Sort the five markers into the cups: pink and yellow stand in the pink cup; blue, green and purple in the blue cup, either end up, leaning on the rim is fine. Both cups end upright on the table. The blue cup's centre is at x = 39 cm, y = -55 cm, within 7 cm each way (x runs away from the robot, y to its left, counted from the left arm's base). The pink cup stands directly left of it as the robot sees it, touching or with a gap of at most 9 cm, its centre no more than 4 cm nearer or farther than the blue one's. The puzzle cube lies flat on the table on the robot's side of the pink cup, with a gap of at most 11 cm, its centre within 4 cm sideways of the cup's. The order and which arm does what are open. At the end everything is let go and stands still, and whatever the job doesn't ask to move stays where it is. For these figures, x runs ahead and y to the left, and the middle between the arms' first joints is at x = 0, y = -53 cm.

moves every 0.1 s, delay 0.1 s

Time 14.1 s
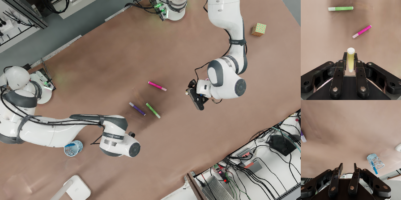C588 R433812220451586515455490411040e363703243 L554786275456590503455475586014e555686383

R569513545486512475500 L568490522479525516490
R567515545487512475500 L562495520480524516490
R566517544487512475500 L546503513482521515490
R565519542486511475500 L534509507484518515490
R564523539486510477500 L517512500488513513490
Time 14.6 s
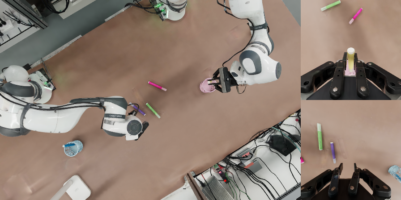C588 R465819239489599503436495424040e366701252 L581790288442582498488494599014e565688386

R564526535485509478500 L506510496491510511490
R561532531486508482500 L499502492494506508490
R560538528488506484500 L496494489496503506490
R551542521491504489500 L496488489497501504490
R545542514493502491500 L496486489498500504490
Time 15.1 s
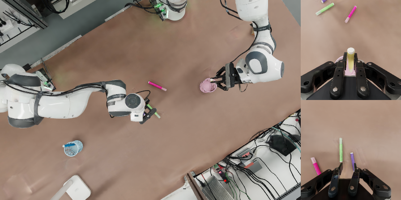C588 R483828252510599489427499431040e372705258 L583795289438579498495498600014e570691385

R535536505495501495500 L496486489498500504490
R526529499496500497500 L496487490498500504490
R519518495497499498500 L497490491499500503490
R514509494497499498500 L498495494
R511504495497499499500 L499499496
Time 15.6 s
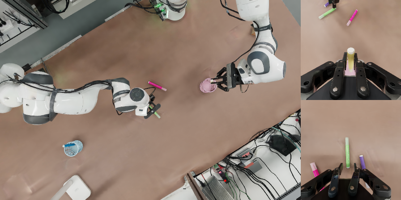C588 R490838254513598488426501433040e379713260 L582791287436577497496500600014e570691384

R509502496497499499500 L499502497
R509502497497498499500 L500503499
R508503497497498499500
R507504498
R505504499
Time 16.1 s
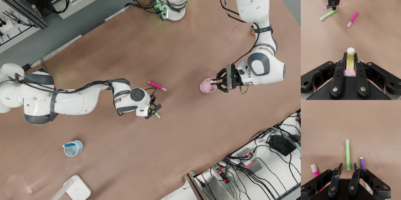C588 R491838253514598486427501432040e379714260 L581792287435576497496500600014e571692384

R503503500
R502501500
hold
hold
R499499499
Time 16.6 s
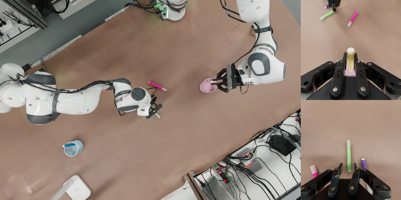C588 R492839253514598485427500432040e380715260 L582792286435576497495500600014e571692384

R498499500
R498499500
R498499500
R498499500
R498499500
R498499500
R499506500 L500507501
R499512500 L501515501
R498516500 L500530501
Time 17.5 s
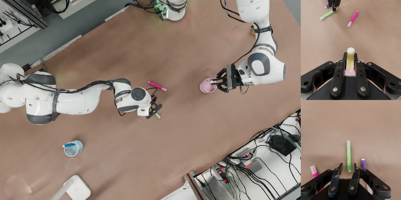C588 R492839253514598485427500432040e381715260 L582792287435576497495499600014e572693383

R497520501 L500545501
R498517501 L500557501
R498513502 L499563501
R499507502 L500558502498502499490
R499503501 L500550502498503499490
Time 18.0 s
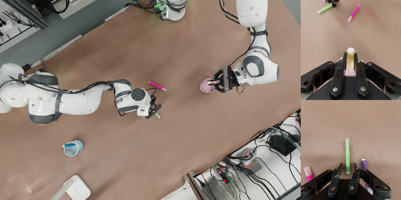C588 R491844253514598485427500432040e382717260 L581807287435576497492498600014e574695381

R499502501 L501536503498503499490
L502526503498503498490
R499502501 L502518502498503498490
R499502501 L502513502498504497490
L501511502498504497490
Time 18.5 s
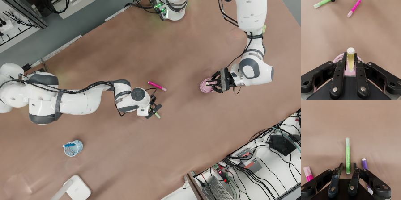C588 R491844253514598485427500432040e382717260 L581814287434575496492498600014e577698378

L502511502498504497490
R500500500500500500460 L502512503498503497518
R500499500500500500460 L502513503498503497518
R500499500500500500462 L501511503499503498518
R500500500500500501478 L500507503499502499510
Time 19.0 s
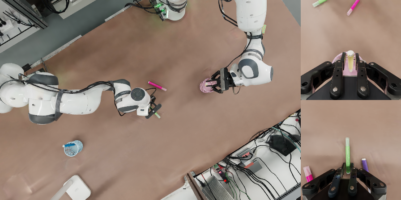C588 R491844253514598485427500432014e382717260 L581816288435576497494499600032e577698378

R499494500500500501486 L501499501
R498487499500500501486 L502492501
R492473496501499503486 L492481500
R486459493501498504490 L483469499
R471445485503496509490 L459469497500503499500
